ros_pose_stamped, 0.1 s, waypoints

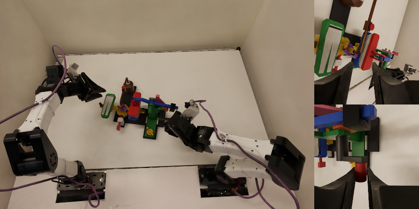R 213 -81 113, 77 25 -59, -15 -82 -55, 17. L 344 216 198, 53 -62 -58, 18 -59 79, 33. Camera -169 -24 945, 51 -1 -86, -4 -100 -1
right_pose: {position: {x: 0.2135, y: -0.0809, z: 0.1130}, orientation: {x: -0.871, y: 0.187, z: -0.392, w: 0.230}}
right_gripper: {position: 0.0169}
left_pose: {position: {x: 0.3444, y: 0.2160, z: 0.1981}, orientation: {x: 0.866, y: 0.202, z: 0.213, w: 0.405}}
left_gripper: {position: 0.0332}

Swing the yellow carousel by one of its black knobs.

right_pose: {position: {x: 0.2110, y: -0.0863, z: 0.1133}, orientation: {x: -0.871, y: 0.186, z: -0.385, w: 0.244}}
right_gripper: {position: 0.0144}
left_pose: {position: {x: 0.3440, y: 0.2157, z: 0.1987}, orientation: {x: 0.866, y: 0.199, z: 0.212, w: 0.407}}
